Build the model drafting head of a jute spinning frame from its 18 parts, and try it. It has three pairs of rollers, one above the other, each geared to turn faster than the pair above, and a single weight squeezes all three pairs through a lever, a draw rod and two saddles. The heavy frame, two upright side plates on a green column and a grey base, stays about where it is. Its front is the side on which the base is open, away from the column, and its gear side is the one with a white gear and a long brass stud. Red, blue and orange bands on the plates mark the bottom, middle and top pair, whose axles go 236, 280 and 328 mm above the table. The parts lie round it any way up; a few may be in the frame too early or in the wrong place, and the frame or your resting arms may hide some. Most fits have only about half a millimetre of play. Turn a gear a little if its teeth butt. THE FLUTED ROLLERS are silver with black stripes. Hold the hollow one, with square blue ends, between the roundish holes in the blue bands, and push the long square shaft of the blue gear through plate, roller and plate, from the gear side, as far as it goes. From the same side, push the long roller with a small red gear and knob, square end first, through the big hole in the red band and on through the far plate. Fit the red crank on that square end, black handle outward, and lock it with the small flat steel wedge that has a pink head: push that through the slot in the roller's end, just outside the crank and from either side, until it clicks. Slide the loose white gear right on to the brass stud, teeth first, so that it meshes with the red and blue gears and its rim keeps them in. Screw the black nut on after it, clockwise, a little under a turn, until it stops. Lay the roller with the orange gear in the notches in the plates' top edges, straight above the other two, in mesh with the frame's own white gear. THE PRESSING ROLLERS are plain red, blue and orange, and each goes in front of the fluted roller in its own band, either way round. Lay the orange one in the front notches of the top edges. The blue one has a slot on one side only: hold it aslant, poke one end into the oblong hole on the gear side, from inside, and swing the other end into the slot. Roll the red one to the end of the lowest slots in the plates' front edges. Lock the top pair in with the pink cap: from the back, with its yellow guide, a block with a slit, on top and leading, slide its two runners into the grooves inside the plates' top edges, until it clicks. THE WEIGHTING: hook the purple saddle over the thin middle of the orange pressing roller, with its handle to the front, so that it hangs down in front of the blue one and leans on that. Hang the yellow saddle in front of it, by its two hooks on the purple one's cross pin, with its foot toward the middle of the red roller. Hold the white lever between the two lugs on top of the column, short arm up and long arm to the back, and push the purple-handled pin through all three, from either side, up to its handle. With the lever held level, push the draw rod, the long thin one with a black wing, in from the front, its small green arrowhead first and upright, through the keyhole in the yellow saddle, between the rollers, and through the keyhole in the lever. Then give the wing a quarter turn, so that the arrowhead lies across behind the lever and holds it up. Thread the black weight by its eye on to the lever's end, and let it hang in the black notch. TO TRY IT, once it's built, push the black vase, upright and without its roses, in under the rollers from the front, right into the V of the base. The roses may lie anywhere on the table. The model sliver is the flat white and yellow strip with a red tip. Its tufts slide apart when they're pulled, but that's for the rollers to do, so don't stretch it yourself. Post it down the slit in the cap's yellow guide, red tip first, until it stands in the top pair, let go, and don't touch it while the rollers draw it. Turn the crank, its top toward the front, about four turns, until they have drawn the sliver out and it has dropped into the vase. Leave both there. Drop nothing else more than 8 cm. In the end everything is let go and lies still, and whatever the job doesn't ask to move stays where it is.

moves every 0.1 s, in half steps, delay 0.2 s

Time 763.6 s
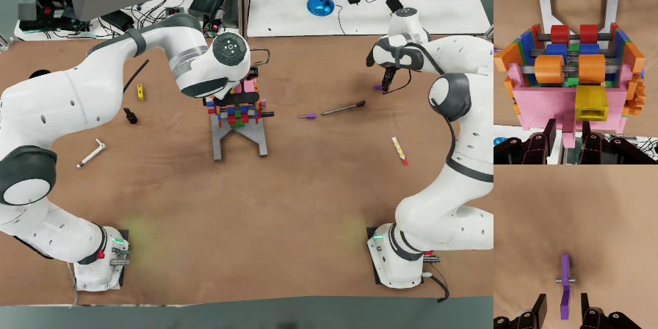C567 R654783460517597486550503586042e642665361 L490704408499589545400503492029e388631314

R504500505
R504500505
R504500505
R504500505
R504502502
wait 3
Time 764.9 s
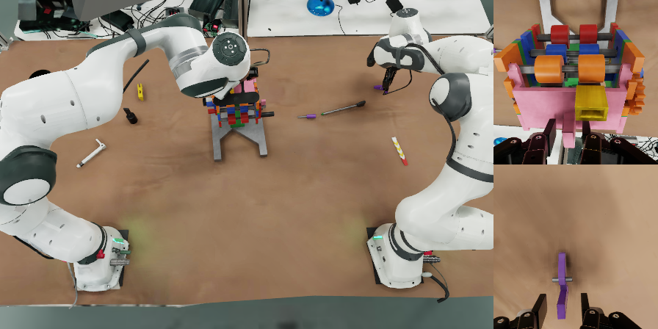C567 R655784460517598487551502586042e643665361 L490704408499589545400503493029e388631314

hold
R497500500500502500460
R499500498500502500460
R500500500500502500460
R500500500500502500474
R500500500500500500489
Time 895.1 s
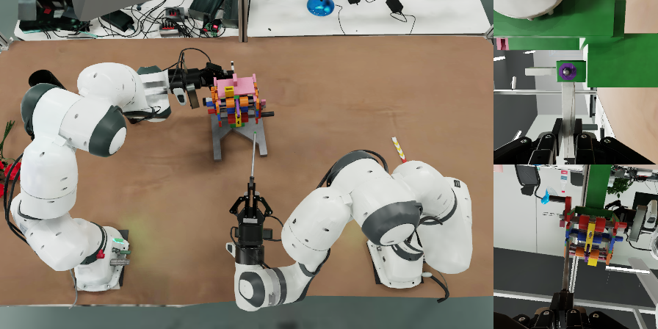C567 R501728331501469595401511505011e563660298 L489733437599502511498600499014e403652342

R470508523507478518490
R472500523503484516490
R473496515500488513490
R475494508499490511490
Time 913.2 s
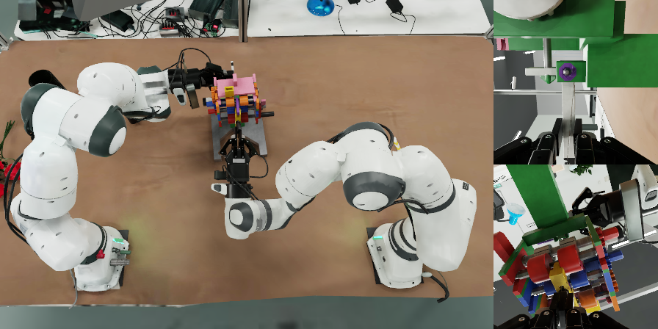C567 R491729380503466594407465490011e565664317 L489733437599502510498600499014e403652342

R502510514495504551490
R502510514495504551490
R502508514495504551490
R503508516495506551490
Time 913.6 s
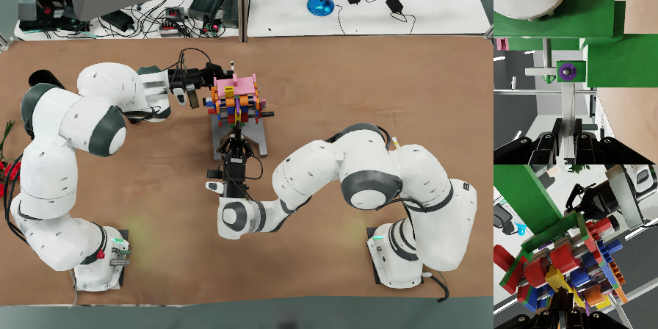C567 R491728380510469595416446491011e564665318 L489733437599502510498600499014e403652342

R504508515496506548490
R504508515496506548490
R504508515497506549490
R504508515497506549490
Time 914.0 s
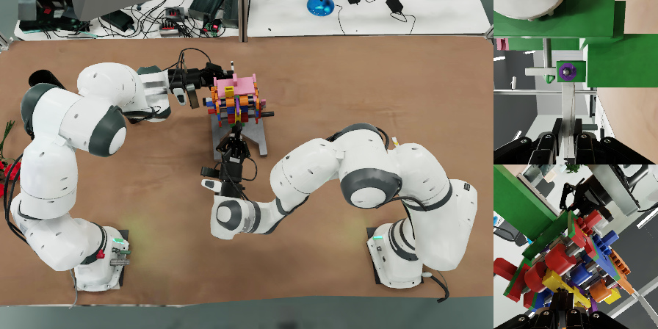C567 R490728380515474595429430492011e564666319 L489733437599502510498600499014e403652342

R504508515497506549490
R504508515496504548490
R504508515496504548490
R504508515496504548490
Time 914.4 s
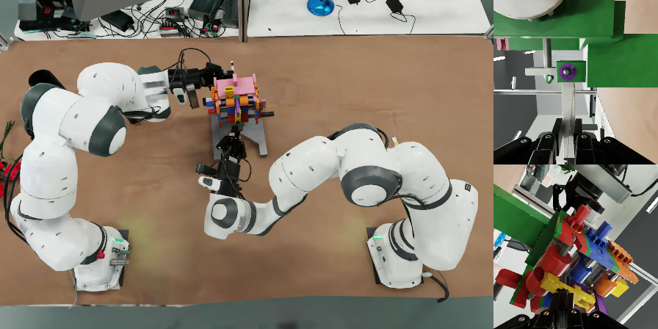C567 R490728380520480596446416494011e565666320 L489733437599502510498600499014e403652342

R504508515494504549490
R504506515494504549490
R504506515494504549490
R504506515493504548490
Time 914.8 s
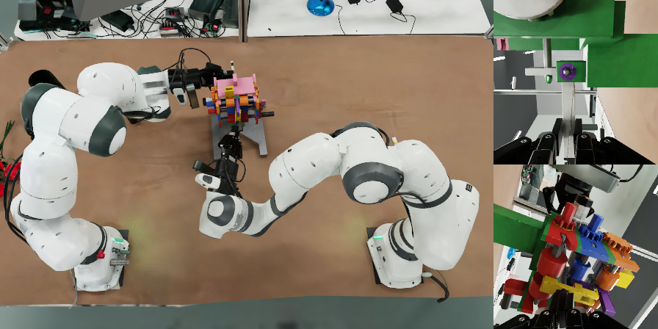C567 R490728380523486596464407495011e565665321 L489733437599502510498600499014e403652342

R506506513493504548490
R507506515493504548490
R507506515493502548490
R507506515493502535490e513482500
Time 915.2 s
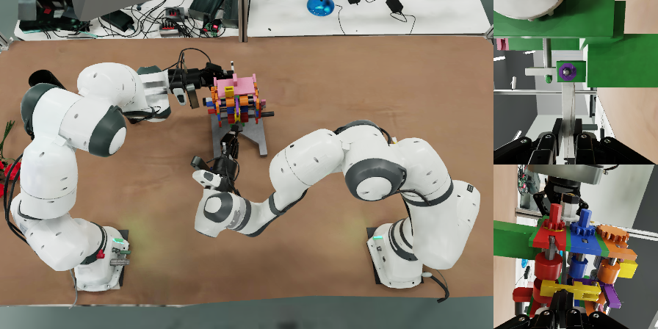C567 R490727380525493596485401497011e567664322 L489733437599502510498600499014e403652342

R507508515495502522490e509486498
R509508514496504514490
R509508514498504510490
R509508514498504507490
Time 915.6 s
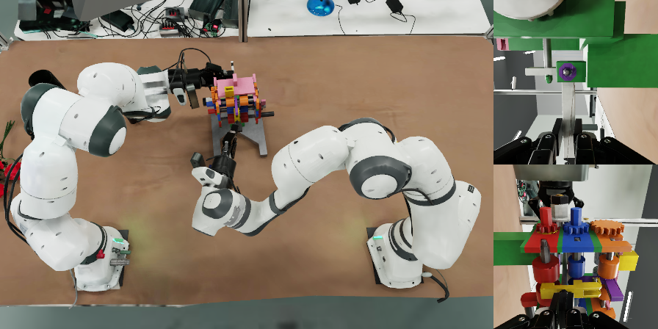C567 R490727380526498597497400499011e568663322 L489733437599502510498600499014e403652342

R509508514498504507490
R510508515498504507490
R510508515498504507490
R510508515498504507490
R510508515498504507490
R510508515498504507490
R510508515498504507490
R510508515498504507490
R510510512498504507490
R512512508498504507490
R512512505498504510490
R513514503498502510490
R514514504496502508490
R514514504498502507490
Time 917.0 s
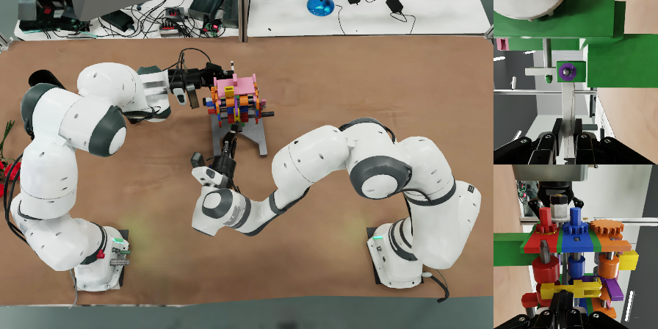C567 R490727380526498597498400499011e568663322 L489733437599502510498600499014e403652342

R514514504498504507490
R514514504498504507490
R514514504498504507490
R514514504498504507490
R514514504497504505490
R514512504
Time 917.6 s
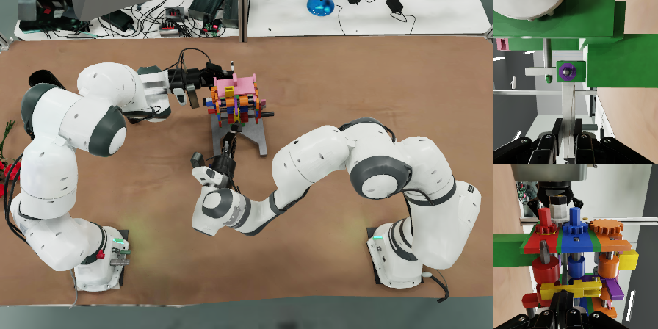C567 R490727380526498597499400499011e568662322 L489733437599502510498600499014e403652342

R514512504
R514512504
R514512504
R514512504
R514512504
R517516504
R519520505
R519520505
R519520505
R519520505
R519520505
R519520505
R518520503
R519520505
R519520505
R518520503
R518520503
R519520505
R519520505
R518520503
R518514500
R516510497
R513506494497504503490
R512500490494504502490
R512500490494504502490
R512500490
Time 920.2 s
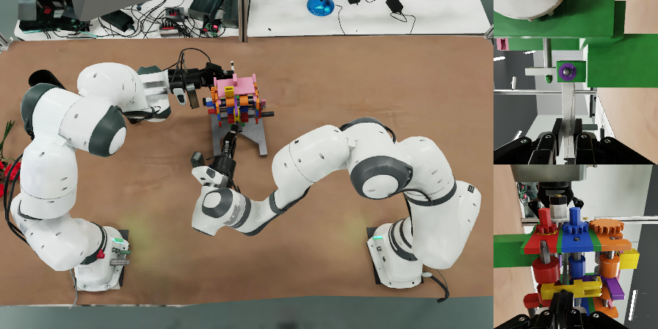C567 R489727380526499597500400500011e568662322 L489733437599502510498600499014e403652342

R512502490
R512504490
R512504490
R511506491
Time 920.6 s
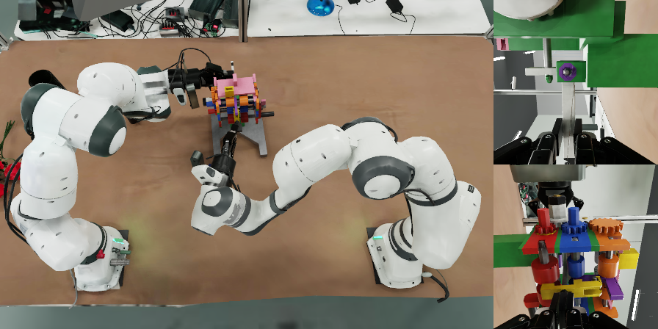C567 R490727380526501596501400501011e569661321 L489733437599502510498600499014e403652342

R508504491
R504504492
R504504492
R504504492
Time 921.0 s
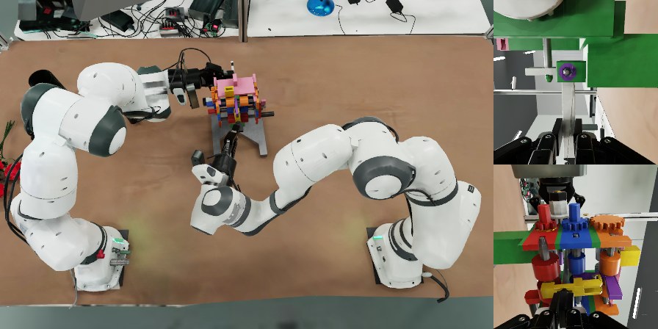C567 R491727380527502596501400502011e569661321 L489733437599502510498600499014e403652342

R504504492
R504504492
R504504492
R502502493
R502502493
R502502493
R502500493
R501500494
R501500494
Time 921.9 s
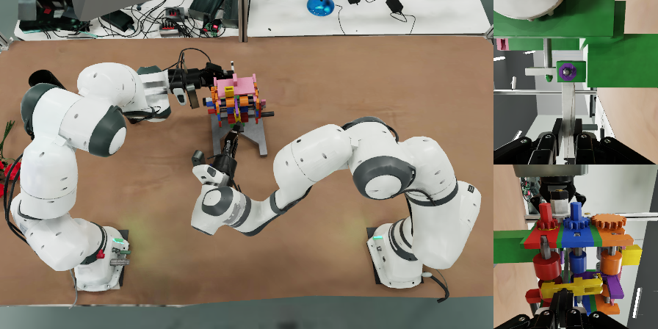C567 R491728380527502596501400502011e569661321 L489733437599502510498600499014e403652342

R499500493
R499500493
R499500493
R499500493
R500500497
R500500500
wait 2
R500498500500500500521
R500498500500500500521
R500498500500500500521
R498498501500500500512
R498496501
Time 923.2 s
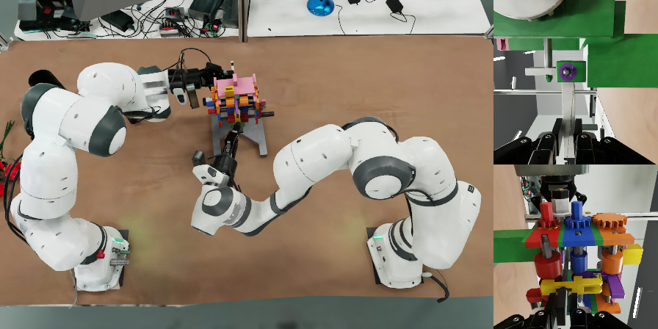C567 R491728379528503596500400503031e569661321 L489733437599502510498600499014e403652342

R500496503
R500496503
R500496503
R500496503
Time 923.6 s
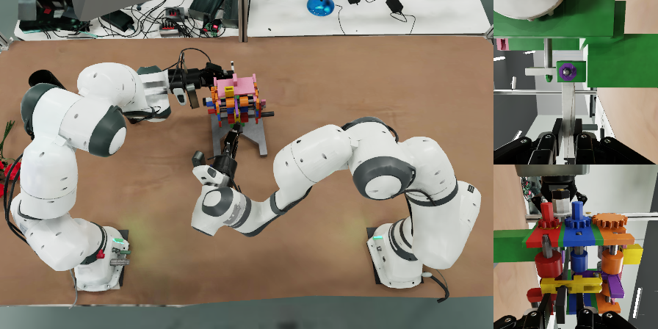C567 R491728379528503596501400503032e569661321 L489733437599502510498600499014e403652342

R500496503
R500496503
R500498503
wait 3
L500500500500500500526
L500500500500500500526
L500500500500500500526
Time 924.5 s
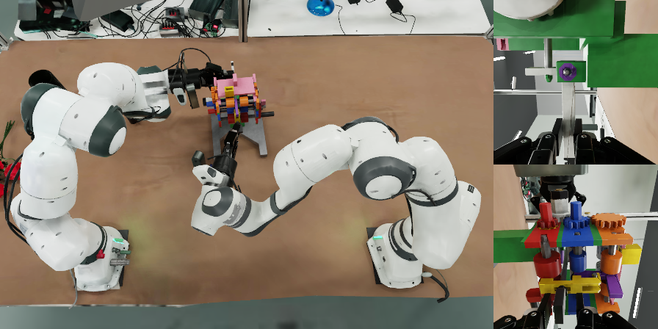C567 R491728379528503596501400502032e569661321 L489733437599502510498600499014e403652342

L499502498500500500516
L497504497499500498505
L499506496
L499506496
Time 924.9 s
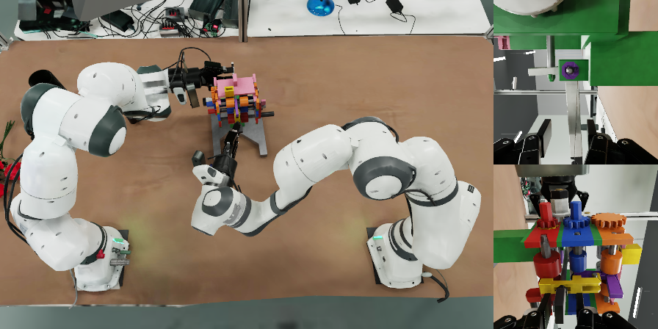C567 R491728380528502596501400502032e569661321 L489733438599502510498600500039e402652342

L499506496
L499506496
L499506496
L499506496
L499506496
L499506496
L499504498
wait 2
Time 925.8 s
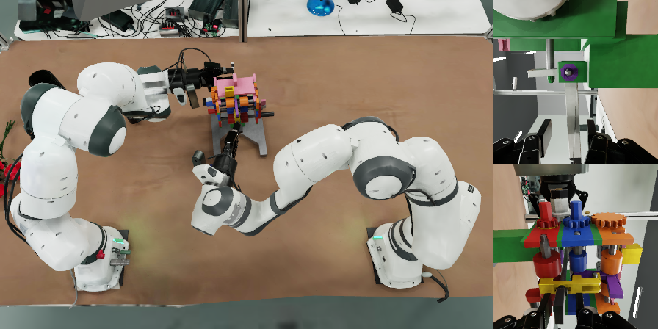C567 R491728380528502596501400502032e569661321 L489733437599502510498600499039e402652342

hold
R494500487 L487502500
R491500474 L473502499
R487498459 L459502498
R485498450 L451500494
R486496439 L443484490520502509528
R488496432498506501500 L439468486541504518528
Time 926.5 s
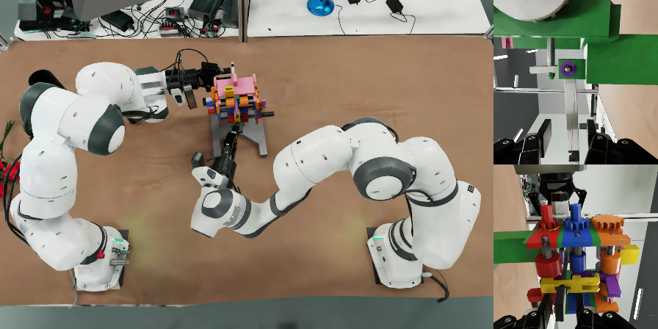C567 R490727376526503597501400503032e568661320 L485734438599500511500600498039e401651343

R500478425494514508518 L435452478556508524527
R512462417489520512518 L434442474564510527515
R544442424484532524518 L434444471568510529500
R571428436480542535506 L437454472570510528500
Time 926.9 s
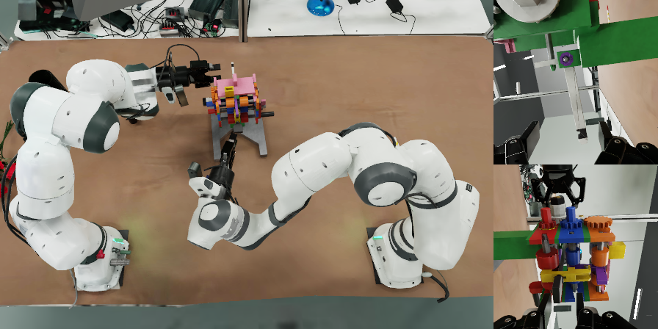C567 R489724367528505596502400504044e568659317 L476729439599504511494598521068e398648341

R605420457480552542500 L439464473570510531500
R624420477480556545500 L437472474570512531500
R642430496486558546500 L435476476570512531500
R653440506487558544500e603412495 L431476477570514531500
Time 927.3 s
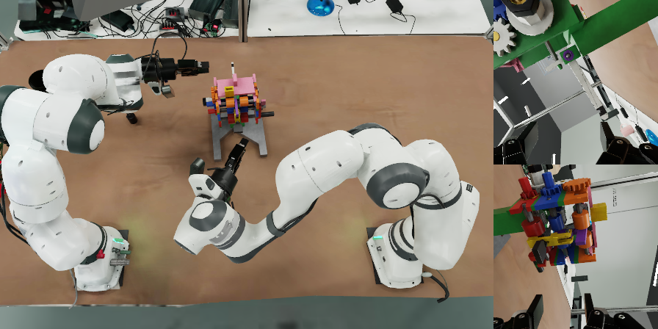C567 R501714358547521585523403512050e573653315 L466723438599511509486583554068e392643337

R655454511493558542500e606414487 L427480478571514529500
R654466513499556543500 L424482480570516528500
R648476515503556541500 L421484480570518528500
R645484518505558540500 L418488480570518528500e448470465
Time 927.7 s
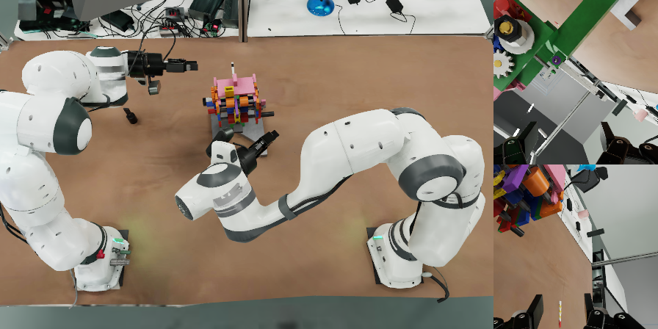C567 R523705359565539565547412507050e586642315 L456719437598519508483557580068e387639333

R639490517509558539500 L424490480569520526500e451472466
R632494518511560538500 L426492483570520525500
R636500520512560537500 L426494483570522525500
R640502521514562538500 L428498485570524525500
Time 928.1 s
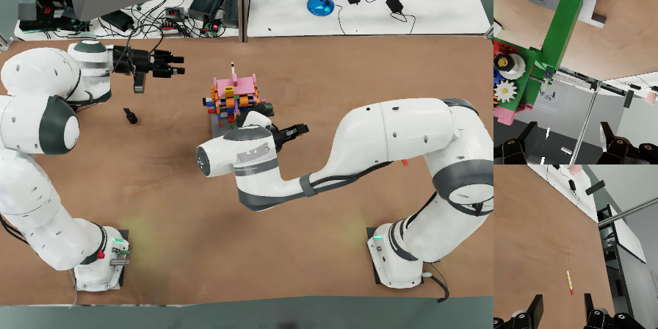C567 R543703362573552544562423488050e600633310 L445718436596526507487525596068e382636331

R634504521517562536500 L426500486567524525500
R626504517518564534500 L424502487567526525500
R614508512520564533500 L422504487569528523500
R604512512520564533500 L422506487569528523500
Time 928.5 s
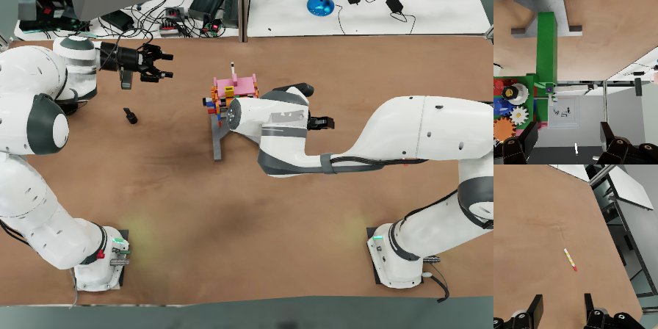C567 R563704367574563522566435463050e611628301 L435718435594533506498490599068e378635329

R609520516521564532500 L422508487568530522500
R618524519521566532500 L420508488566532520500
R613526518523566530500 L424510487566534520500
R605526514523566528500 L429510486565536522500
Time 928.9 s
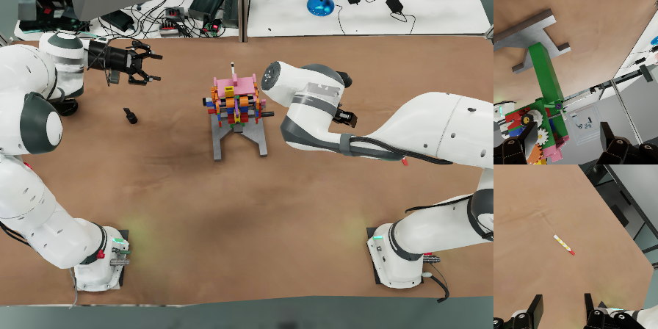C567 R579707371569573504558449436050e617627293 L425720435592539506513457590068e376634328

R601530512525566526500 L432508487563538520500
R601534515525566526500 L433508488563538520500
R597538516525566524500 L427512490563540520500
R591538515525568524500 L419518490563540520500
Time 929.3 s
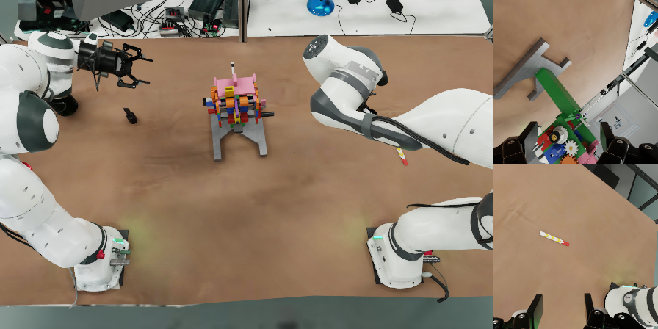C567 R596712375558581490537463415050e621626287 L416723434589545504530433568068e374634328

R585540515526568522500 L420520491562542521500
R581542516525568521500 L424522493561544520500
R586550519525568521500 L425528495561546520500
R590554521527570519500 L424534496559546521500
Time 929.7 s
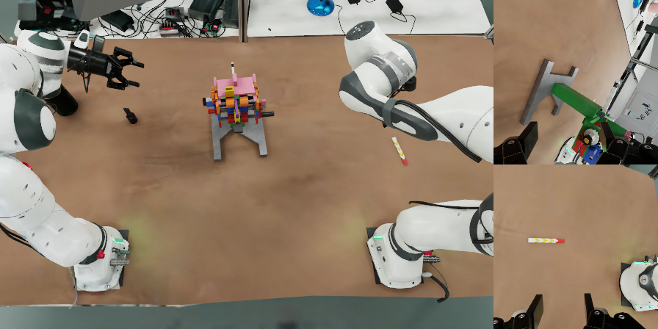C567 R611718378545588482508476403050e624626284 L406726432587550504545419536068e372634329

R589560522525570518500 L423540499559546521500
R588564521525570518500 L426544499558548522500
R580566522524570516500 L428546500556548521500
R575568521526570515500 L428550500555550522500
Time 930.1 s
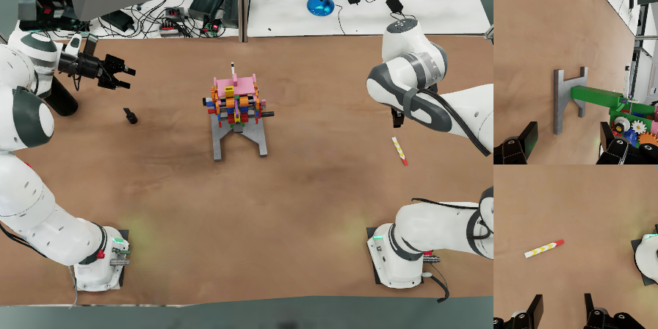C567 R626728383530593480475487404050e625626284 L398731431584554502554416500068e371634330

R569572523524570514500 L423556501555550522500
R563578526521570513500 L420560501555552522500e494516531
R556582526521570513500 L420564501553552523500e496518532
R551586527521572513500 L423566504553552523500
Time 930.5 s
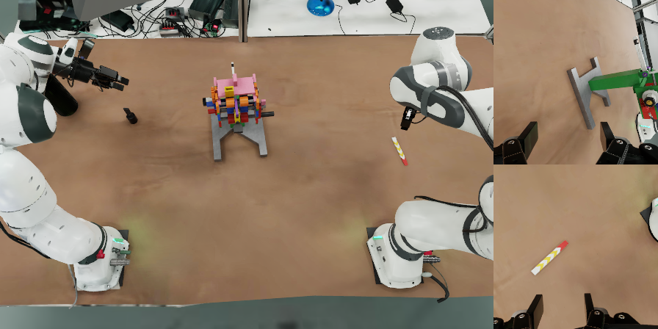C567 R639738386518597484444497417050e626626286 L389738429581559500555425464068e371636333

R547588526520572512500 L425568507553552523500
R543590524520572512500 L431572508553554523500
R539596522517564512500 L434574508553554523500
R536604522515556508500 L435576507552556522500
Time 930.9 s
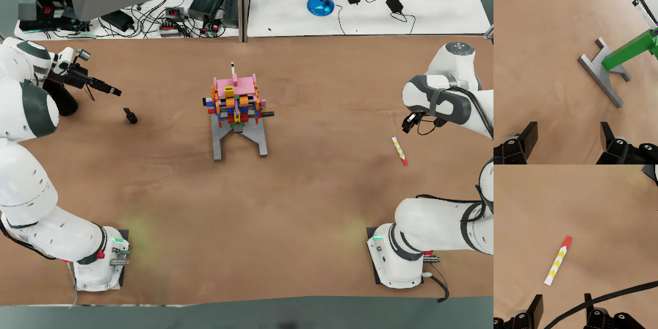C567 R648751389508599491418502443050e628626292 L380747428577564498546442433068e370638337

R527598519512546508500 L440574506550556523500
R518590516509540508500 L443574506549558522500
R510572515508534506500 L448574507548558523500
R506558513507530505500 L451574507546558521500
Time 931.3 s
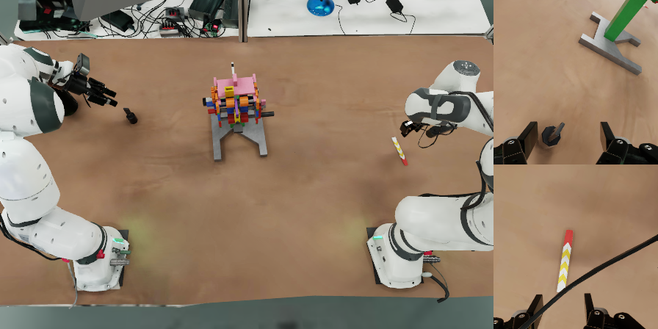C567 R653765391503600498406502465050e631626301 L374758427572569497528466410068e371641342

R502544512504520505500 L457574507541552521500
R499536508503512503500 L461574506535548520500
R499524506501508502500 L470564507531542518500
R499514506501506502500 L475556508528538518500
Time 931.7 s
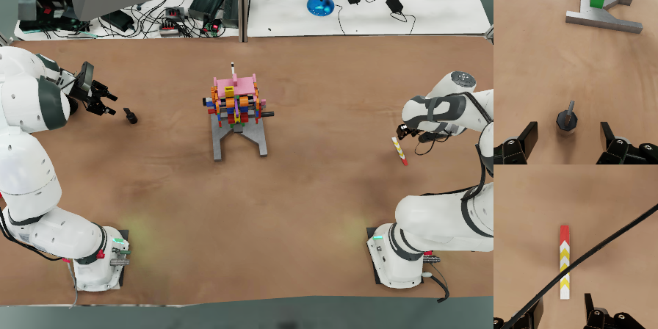C567 R654773392501600500403501475050e634627308 L370769427567574495506488401068e372644346

R499508506 L484542508520528515500
R499504506 L489532509513518513500
R499504506 L489520509508510509500
R498504504 L486512512506506508500e491500502
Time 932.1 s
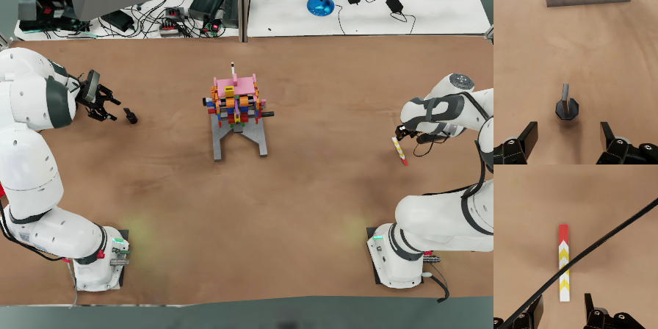C567 R654774392501600501403501476050e634627310 L370776426564577493492498400068e372647349

R498504504 L483506511506504508500e492498499
R500504503 L482502513506504508500
R500504503 L481498511505504509500
R500504503 L481498511505506509500
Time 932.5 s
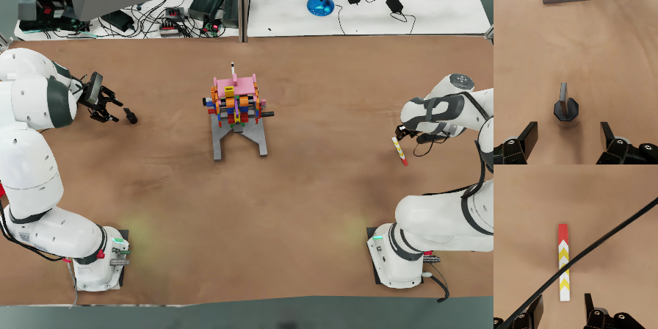C567 R654774392501600501403501477050e634627310 L371778426563577493491498400068e372647349

R500504503 L482498510505506509500
R500504503 L482498510505506509500
R500504503 L482498510505506509500
R500504503 L481498511505506509500
R497502503 L481498511505504509500
